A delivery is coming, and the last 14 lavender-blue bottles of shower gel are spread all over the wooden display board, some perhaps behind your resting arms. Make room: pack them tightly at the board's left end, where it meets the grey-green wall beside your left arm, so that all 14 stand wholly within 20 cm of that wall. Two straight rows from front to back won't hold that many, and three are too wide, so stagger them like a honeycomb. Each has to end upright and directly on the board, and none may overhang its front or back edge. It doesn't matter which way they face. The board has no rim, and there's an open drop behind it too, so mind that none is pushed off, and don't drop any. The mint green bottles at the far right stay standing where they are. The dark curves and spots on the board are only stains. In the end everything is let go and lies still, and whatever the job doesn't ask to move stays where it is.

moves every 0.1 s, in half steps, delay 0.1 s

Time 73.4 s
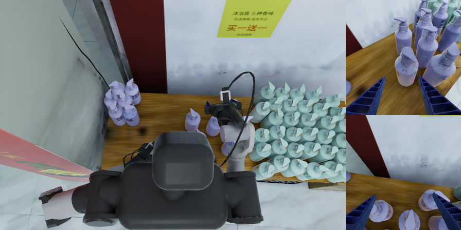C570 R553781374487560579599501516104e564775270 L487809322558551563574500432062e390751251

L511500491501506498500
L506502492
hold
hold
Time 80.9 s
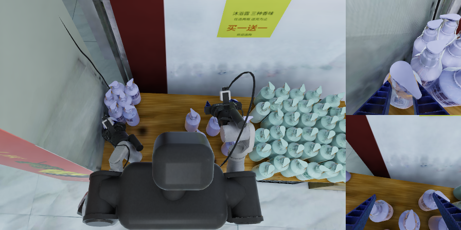C570 R553781374487560579599501516104e564775270 L413822358449550570581500559033e422773251

L491506506
L493506507
L491506506
L488506506
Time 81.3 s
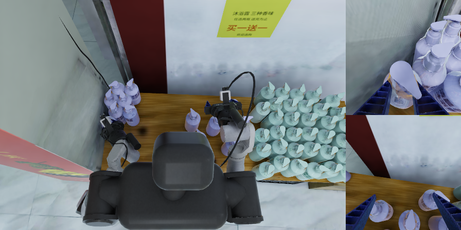C570 R553781374487560579599501516104e564775270 L410823360449550570581500559033e421773252

L491508506
L495506504
L496506502
L496508502
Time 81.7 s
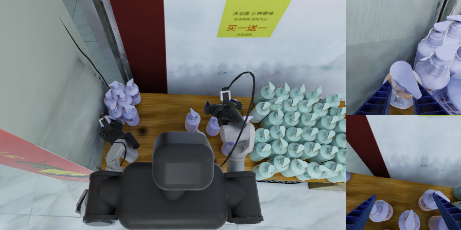C570 R553781374487560579599501516104e564775270 L409824361449550570581500559033e420773253

L497508501
L500504500
hold
hold
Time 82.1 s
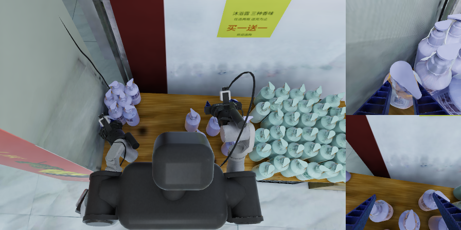C570 R553781374487560579599501516104e564775270 L408824361449550570581500559033e420773253

L500502500497500501521
L500502500497500501521
L500502500500500500517
L499510494
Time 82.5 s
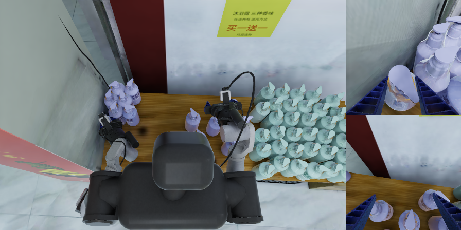C570 R553781374487560579599501516104e564775270 L408823362449549571581500559052e420773254

L500510493
L501506496
L501504498
R499506494 L516488477
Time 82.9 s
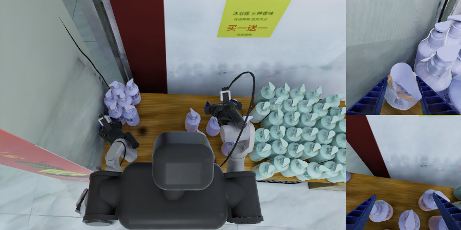C570 R553781374487560579599501516104e565775269 L408824361449550570581500559053e420772253

R498514489501498498500 L531472458
R500516486499498497495e540494474 L536456459499506497500
R503516485498500499495e553492476 L530444467499512497500
R504512488 L521446473501512498500
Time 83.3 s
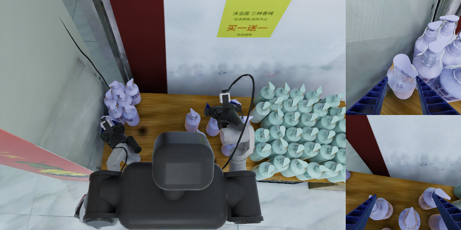C570 R553784372487560579599500516101e568775266 L413818354451550571583501556053e420771247

R503514485 L539458486499518497500
R504514483e537490472 L557464495497524498500
R502512487e545486480 L540474498498516499500
R502512487500498500495 L542488500500516500500
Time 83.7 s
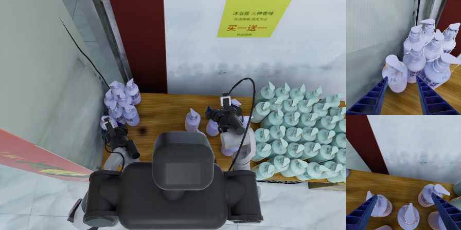C570 R554787369487560579599500516100e574773261 L421809352462552576590501545053e415768243

R503514482500498500495 L559496499498522499500
R506518480498500499494 L573498504498526496500
R506518480e520490470 L571498506498526499500
R505518482500498500495e524488468 L571498506498526499500
